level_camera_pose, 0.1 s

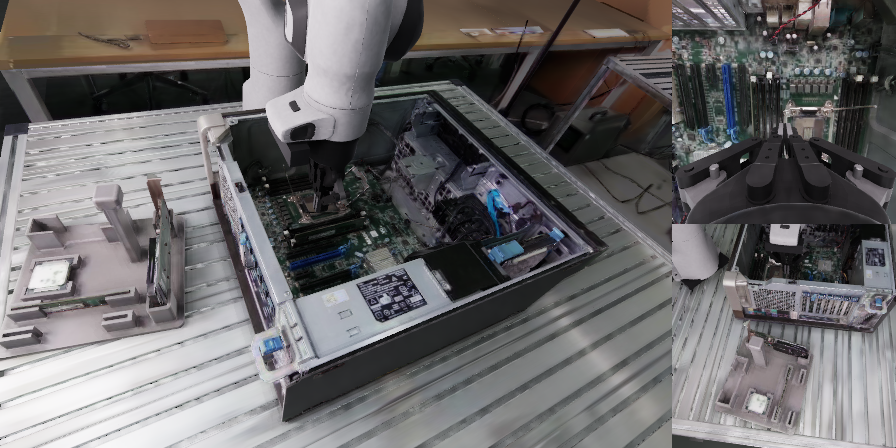R 36 416 406, 0 100 0, -41 0 91, 2. Camera 492, 11 75 65, 99 -15 0
R509604352500600500459500591002

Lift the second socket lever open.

R509607351500600500459500591000
